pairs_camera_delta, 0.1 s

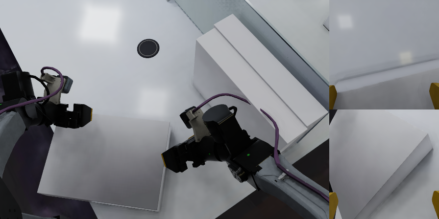R 38 97 799, -67 7 74, 69 -31 66, 93. L -257 2 899, 43 -7 90, 90 13 -42, 93. Camera 901, -8 -37 -93

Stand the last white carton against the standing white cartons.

R: position x=-9 y=+4 z=+10 rotation rx=-1.5 ry=+0.7 rz=-0.8 | L: position x=-7 y=+18 z=-28 rotation rx=+3.3 ry=+11.5 rz=+4.8
